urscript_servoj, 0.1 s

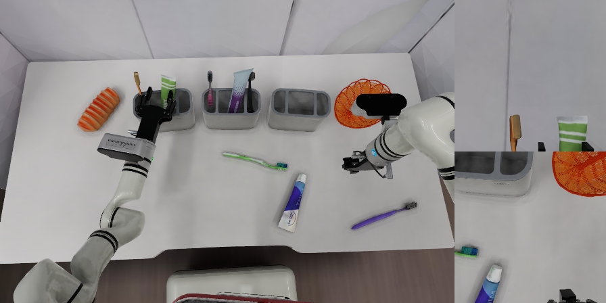R joints 36 92 -98 -77 -131 -100 203, 342 -297 112, 1 1 -100, 0 -100 -1, 0. L joints -23 -121 116 29 145 -44 -180, 539 183 132, 98 -20 -8, -20 -98 3, 48. Camera 151 21 877, 30 -1 -95, -2 -100 1
servoj([0.6263, 1.5990, -1.7043, -1.3517, -2.2945, -1.7519, 3.5474]) # right
rq_move(255) # right
servoj([-0.4016, -2.1136, 2.0244, 0.4979, 2.5334, -0.7719, -3.1378]) # left
rq_move(55) # left

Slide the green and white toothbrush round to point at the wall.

servoj([-0.3335, -2.0945, 2.0272, 0.6212, 2.5359, -0.7152, -3.0956]) # left
rq_move(51) # left
